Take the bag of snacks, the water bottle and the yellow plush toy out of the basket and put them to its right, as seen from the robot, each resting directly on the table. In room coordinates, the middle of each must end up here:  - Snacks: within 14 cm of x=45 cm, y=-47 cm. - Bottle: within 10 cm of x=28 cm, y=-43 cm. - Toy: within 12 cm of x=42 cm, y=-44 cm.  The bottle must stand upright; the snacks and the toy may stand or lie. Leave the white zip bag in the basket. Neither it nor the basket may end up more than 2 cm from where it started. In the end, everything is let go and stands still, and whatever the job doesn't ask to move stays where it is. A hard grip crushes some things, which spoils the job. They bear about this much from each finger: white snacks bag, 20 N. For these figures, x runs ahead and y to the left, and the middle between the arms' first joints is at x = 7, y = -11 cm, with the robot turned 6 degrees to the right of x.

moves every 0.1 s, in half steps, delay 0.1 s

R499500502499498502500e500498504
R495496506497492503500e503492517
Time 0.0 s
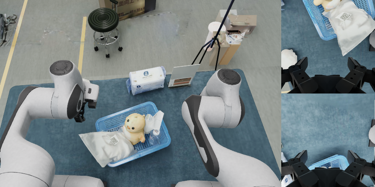C562 R565711332500600500493500400085e558626215 L438710339498600499493499400085e433625221

R486492516491484505500e507482536
R475490526484472510500e511472562
R463488533477462516500e515462593
R453488544472452522500e515456619
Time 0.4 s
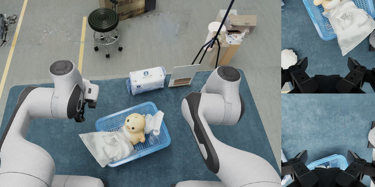C562 R563710335498600497503497400085e558624220 L438710339498600499493499400085e433625221

R445490556469444525500e517456644
R441492565466438531500e516460666
R433498573464434534500e512468684
R430504580463430538500e508480698
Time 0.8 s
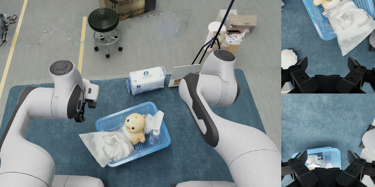C562 R555708342489598483533487407085e560620236 L438710339498600499493499400085e433625221

R427512583464428541500e502494706
R423520586464428545500e494510709
R422526583466428546500e487526705
R422532579468430549500e481540698
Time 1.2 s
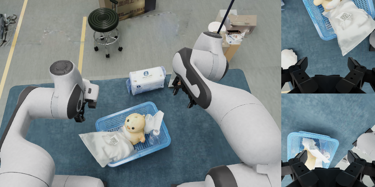C562 R544710352480591463567484427085e560619261 L438710339498600499493499400085e433625221

R422536574471434548500e478552686
R425540567474438547500e472562670
R431540559477444545500e472566652
R442538550479452541500e471566630
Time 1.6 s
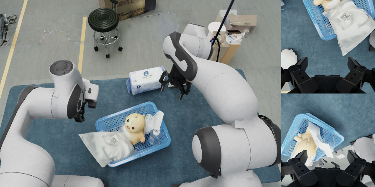C562 R532717362475579444590497456085e557626285 L438710339498600499493499400085e433625221

R451532539483460536500e475562607
R463524532487470529500e479554585
R475514521488478521500e484540559
R487502514491488514500e490526537
